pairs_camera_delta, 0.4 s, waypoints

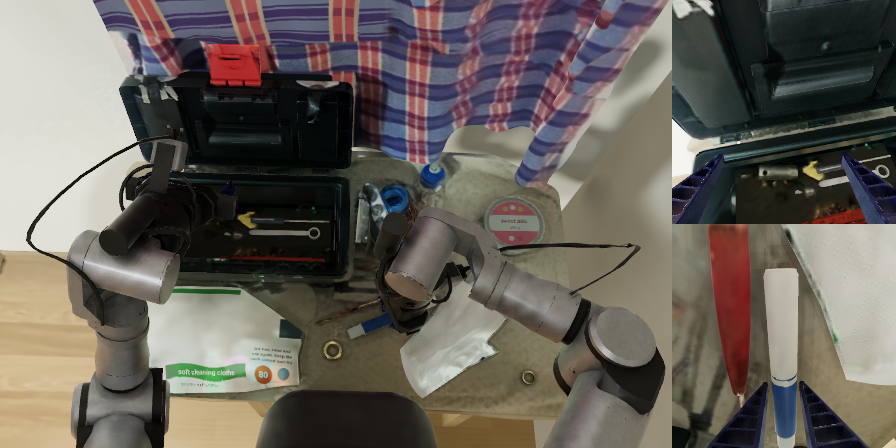R 96 165 1099, -4 42 91, 38 84 -37, 29. L -224 -74 1001, 15 -49 86, 98 19 -6, 103. Camera 1090, 0 -40 -91

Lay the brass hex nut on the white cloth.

R: position x=+10 y=-26 z=-36 rotation rx=+0.6 ry=+1.0 rz=-0.9
